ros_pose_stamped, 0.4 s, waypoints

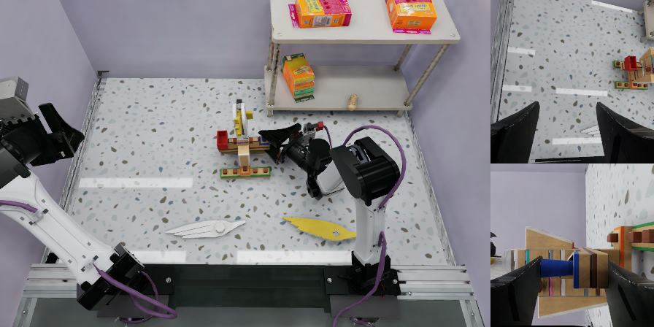R 403 -45 101, 72 69 -4, -2 -5 -100, 63. L 212 381 389, 86 -10 -50, 3 -97 24, 64. Camera -170 15 961, 49 0 -87, 0 -100 1
right_pose: {position: {x: 0.4028, y: -0.0450, z: 0.1007}, orientation: {x: -0.667, y: 0.278, z: -0.280, w: 0.632}}
right_gripper: {position: 0.0627}
left_pose: {position: {x: 0.2119, y: 0.3806, z: 0.3889}, orientation: {x: 0.863, y: 0.075, z: 0.490, w: 0.099}}
left_gripper: {position: 0.0642}

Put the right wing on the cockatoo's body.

right_pose: {position: {x: 0.4005, y: -0.0481, z: 0.0966}, orientation: {x: -0.652, y: 0.278, z: -0.281, w: 0.647}}
right_gripper: {position: 0.0220}
left_pose: {position: {x: 0.2123, y: 0.3805, z: 0.3887}, orientation: {x: 0.866, y: 0.076, z: 0.484, w: 0.096}}
left_gripper: {position: 0.0646}
